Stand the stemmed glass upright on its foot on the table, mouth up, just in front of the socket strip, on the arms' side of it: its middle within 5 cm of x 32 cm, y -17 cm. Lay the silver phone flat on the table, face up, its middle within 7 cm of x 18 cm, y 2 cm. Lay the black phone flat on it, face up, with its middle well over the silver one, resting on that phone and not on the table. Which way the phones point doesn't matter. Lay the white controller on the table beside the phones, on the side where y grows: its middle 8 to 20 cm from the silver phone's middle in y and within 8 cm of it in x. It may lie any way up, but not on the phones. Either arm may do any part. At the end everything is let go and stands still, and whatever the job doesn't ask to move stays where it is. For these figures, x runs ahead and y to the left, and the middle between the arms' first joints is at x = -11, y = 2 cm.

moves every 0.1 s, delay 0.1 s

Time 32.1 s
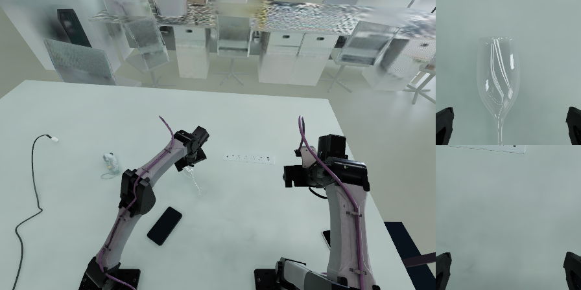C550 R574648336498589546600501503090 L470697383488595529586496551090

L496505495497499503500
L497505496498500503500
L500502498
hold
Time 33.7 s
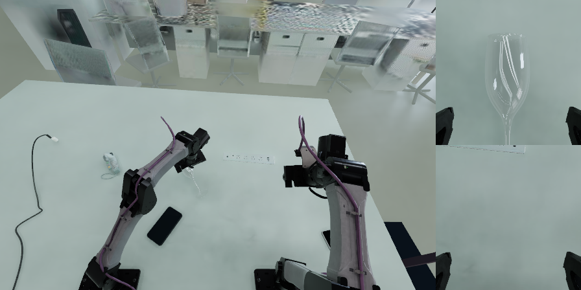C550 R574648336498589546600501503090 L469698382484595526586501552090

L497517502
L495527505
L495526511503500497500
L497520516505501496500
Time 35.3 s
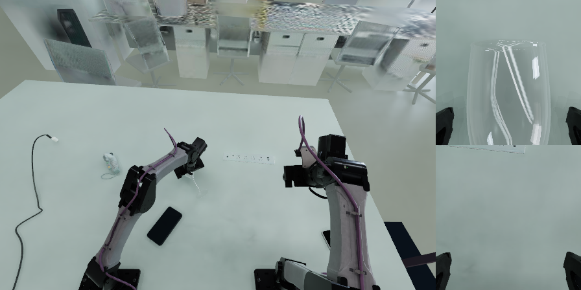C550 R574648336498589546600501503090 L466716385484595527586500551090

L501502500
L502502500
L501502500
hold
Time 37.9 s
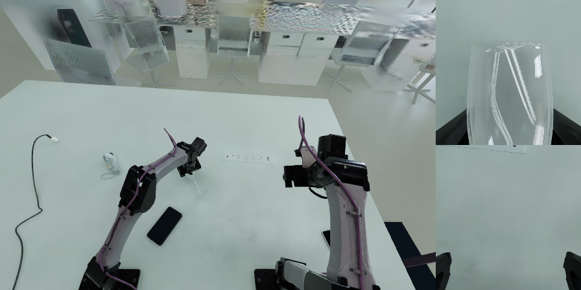C550 R574648336498589546600501503090 L466717385485595527586500551056

L503459499503503499490
L506444498505506498490
L511433495513513497490
L518416497522520494490
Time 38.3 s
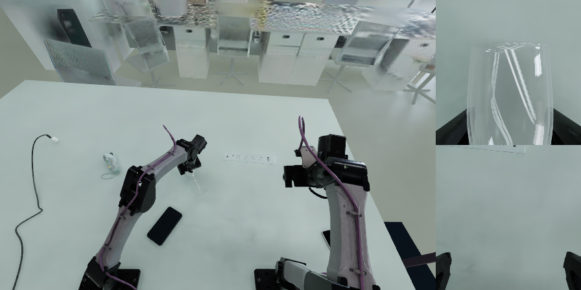C550 R574648336498589546600501503090 L467712386485595528587499549056

L528409499532526491490
L537411505538529490490
L543422512542528490490
L545431514544527491490
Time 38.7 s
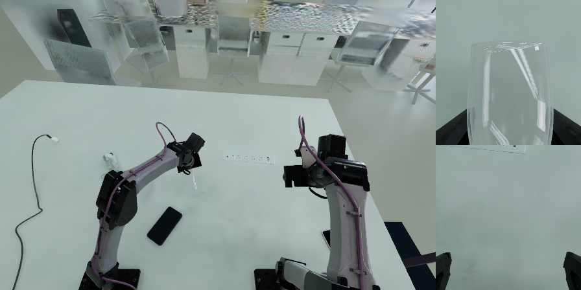C550 R574648336498589546600501503090 L474691381503585552597485520056

L549435514546526492490
L552431512548525492490
L557425512552523490490
L560420511554521488490
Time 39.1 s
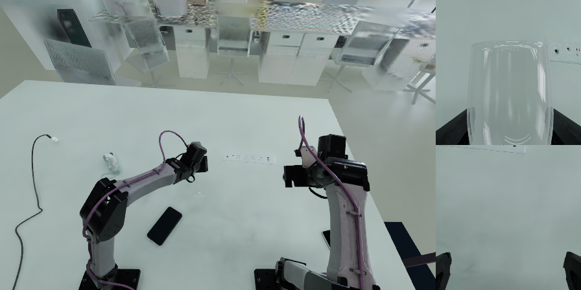C550 R574648336498589546600501503090 L488687380522565573598482487056

L561419508555518486490
L561418506556515485490
L562428504556511485490
L559442499555508485490
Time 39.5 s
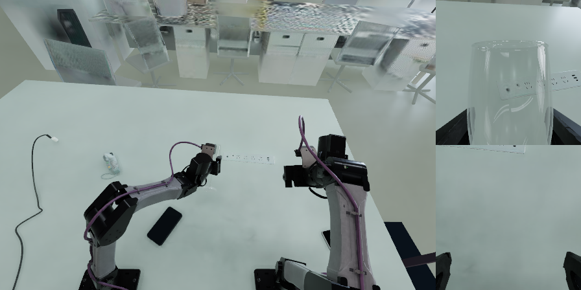C550 R574648336498589546600501503090 L505676381540532586592486463056

L559453494551505485490
L559447491550503483490
L555443489543502481490
L547447486535502480490
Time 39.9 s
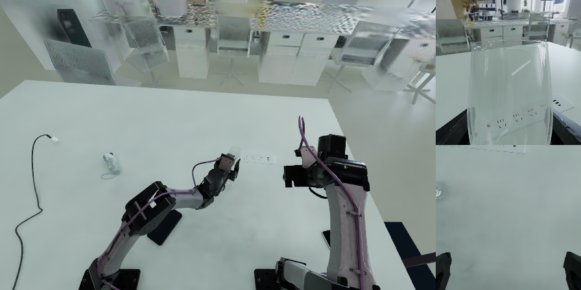C550 R574648336498589546600501503090 L527680382549497587587501451056

L527463487525501483490
L512480490517501487490
L500490493511500490490
L496491494509500491490
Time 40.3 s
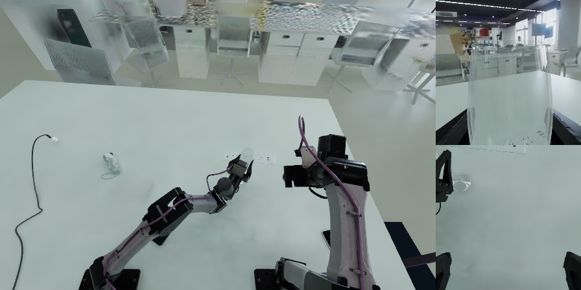C550 R574648336498589546600501503090 L539679379550477583586504449056

L495486495508500492490
L496489496506500493490
L497492497505500494490
L497495497504500495490
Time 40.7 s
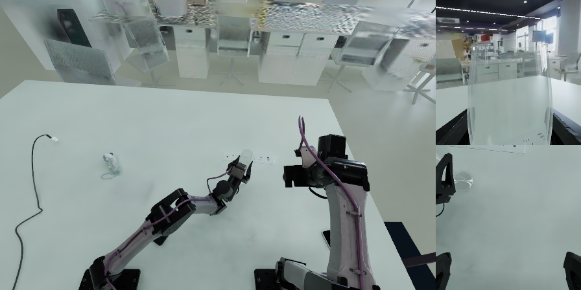C550 R574648336498589546600501503090 L538680379549471583586502450056

L497498497504500496490
L498501497503500497490
L498500497503500498490
L498500497
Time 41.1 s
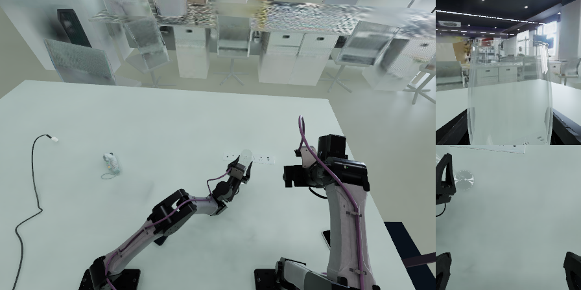C550 R574648336498589546600501503090 L538681379548469582587501450056

L499500498
L499500498
L499500498
L499500498
L499500498
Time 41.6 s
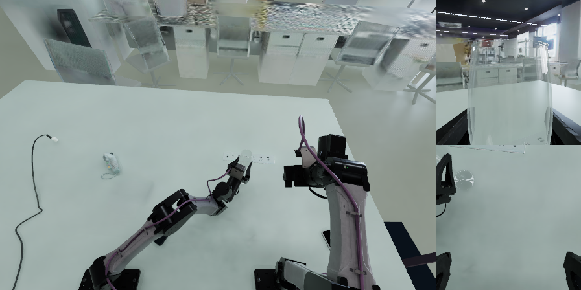C550 R574648336498589546600501503090 L537681379547468582587501450056

hold
hold
hold
hold
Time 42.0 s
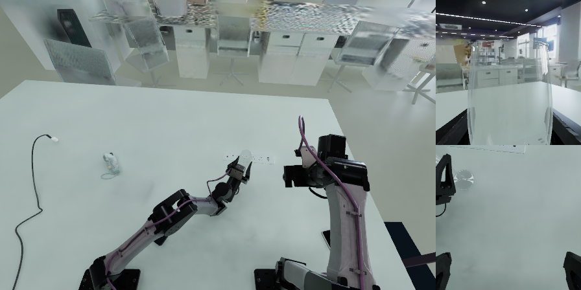C550 R574648336498589546600501503090 L537681379547467582587501450056

R508507494500503500500 L500500499500500500515
R517514488499506499500 L500500499500501500515
R531526477496508496500 L495491490500501499534
R539531471495507493500 L490482481500501499521
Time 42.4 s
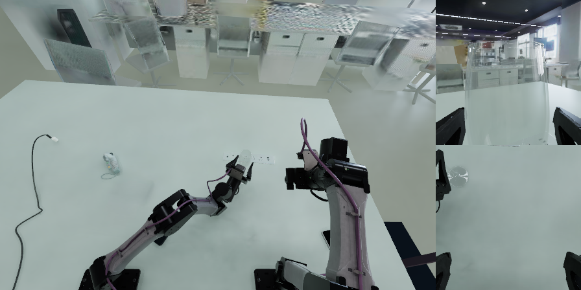C550 R577652334500590544600501498090 L537681378547467582587502451074

R546536467491501490500 L479465466500501499510
R549538466488495489500 L471432454502501496500
R550540466485490490500 L454416452503502497500
R550542465483486491500 L441419455501502500500
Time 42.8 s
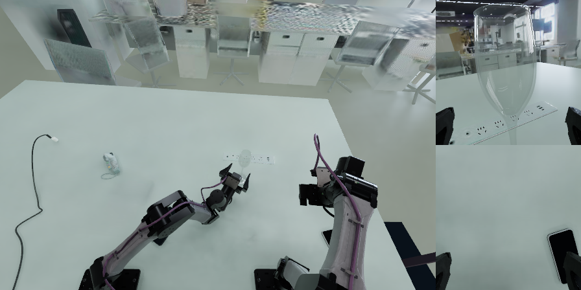C550 R592664322509594533599494490090 L530685368552479583585508448089

R549544465482484495500 L434444464496502510500
R549545465482482497500 L437468471491503520500
R549545465483481500500 L440488477485503528500
R548545464484479502500 L441501480481503533500
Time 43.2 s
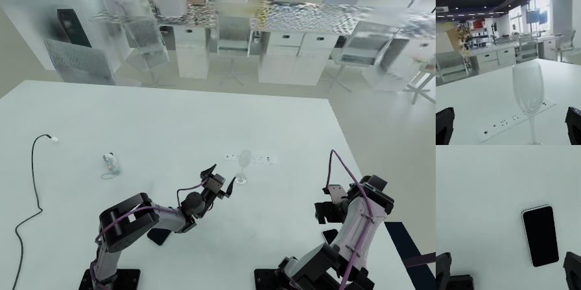C550 R611680309508599514600491501090 L508667354556492582582518446089

R546547465486479505500 L442513478477504536500
R543549466488479506500 L441525476473504538500
R535548471491484505500 L437535474468504539500
R529544476495489504500 L434541470465503539500
